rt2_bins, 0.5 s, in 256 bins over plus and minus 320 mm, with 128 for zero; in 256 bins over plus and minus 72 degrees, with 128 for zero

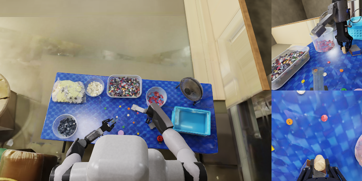R 330 -138 40, 0 0 -100, 87 -50 0, 25. L 311 125 84, 62 -73 -29, -79 -56 -25, 25. Camera 58 -22 1419, 34 -2 -94, -2 -100 1

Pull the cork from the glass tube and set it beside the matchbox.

0 128 128 124 128 128 128 255 128 128 128 128 128 128 255
